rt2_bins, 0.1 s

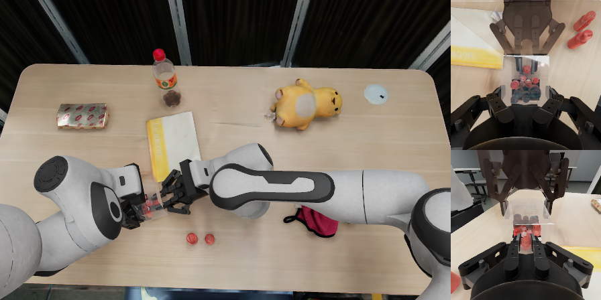R 380 138 32, -30 85 -42, 94 33 -1, 20. L 365 189 62, 7 -19 -98, -94 -33 0, 80. Camera 189 -66 904, 38 3 -93, 5 -100 -1

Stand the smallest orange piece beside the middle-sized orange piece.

0 129 124 130 128 128 128 254 128 128 128 128 128 128 135
